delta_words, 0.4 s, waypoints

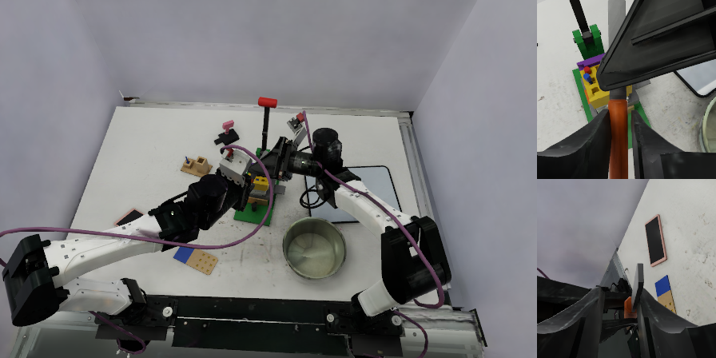R -27 687 468, -94 15 31, 27 88 38, 25. L -47 706 437, 51 30 81, 84 2 -54, 16. Camera 935, 1 84 54, 100 -1 0

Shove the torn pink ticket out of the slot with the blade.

R right 32 up 11 near 1 tipaway 1 open 1 L left 2 up 8 away 1 tipaway 1 ccw 1 tipright 1 close 16
